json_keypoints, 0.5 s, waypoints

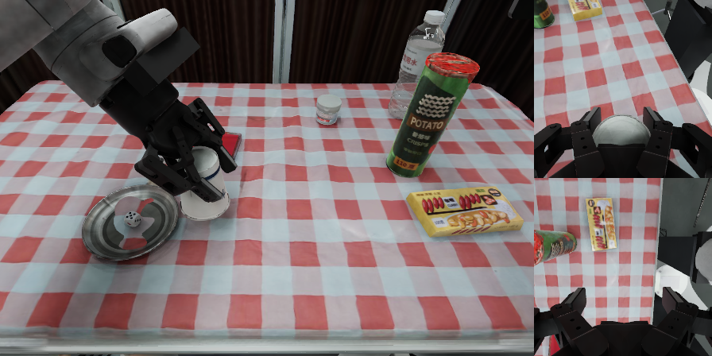R 321 -253 303, -5 -2 -100, -100 -2 5, 85. L 361 33 98, -19 -61 -77, -96 27 2, 50. Camera 90 -23 377, 69 -2 -72, -2 -100 2
{"right": {"points": [327.1, -250.8, 423.1, 373.2, -252.1, 300.5, 268.5, -254.1, 306.0]}, "left": {"points": [384.2, 106.0, 190.6, 327.7, 42.4, 99.0, 395.0, 23.6, 97.3]}}

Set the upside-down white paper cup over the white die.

{"right": {"points": [327.1, -250.8, 423.0, 373.2, -252.1, 300.4, 268.4, -254.1, 306.0]}, "left": {"points": [372.0, 195.0, 194.0, 316.1, 131.6, 102.0, 382.8, 111.6, 101.6]}}
